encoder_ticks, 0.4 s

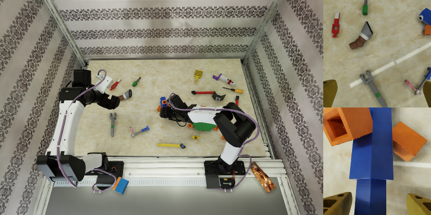R joints 42 100 50 -4 -3 49, 291 -23 45, 38 44 -81, 0 -88 -47, 58. L joints 3 69 71 -62 16 25, 286 263 248, 49 -27 -83, -48 -88 0, 93. Camera -173 -11 966, 49 2 -87, 0 -100 -2
2531,3184,2613,1998,2014,2610,58,2085,2829,2859,1347,2235,2329,93

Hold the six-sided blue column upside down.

2530,3191,2629,2003,2009,2609,57,2085,2829,2859,1347,2235,2329,93
